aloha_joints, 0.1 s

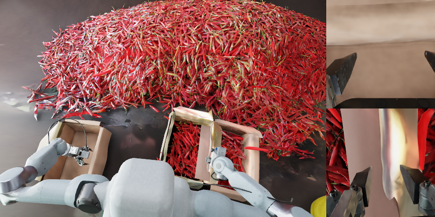R joints 16 -8 -89 135 115 -23 47, 257 -345 291, 26 -3 -96, -12 -99 0, 39. L joints 88 -7 -7 -83 -5 -20 43, 204 478 142, -2 -35 -94, -100 4 1, 89. Camera 33 -37 1537, 40 3 -92, 10 -99 2
[1.544, -0.124, -0.121, -1.446, -0.084, -0.355, 0.753, 0.88, 0.282, -0.142, -1.554, 2.350, 2.003, -0.404, 0.824, 0.39]

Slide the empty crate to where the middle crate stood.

[1.507, -0.195, -0.117, -1.467, -0.012, -0.293, 0.758, 0.89, 0.282, -0.142, -1.554, 2.350, 2.003, -0.404, 0.824, 0.39]
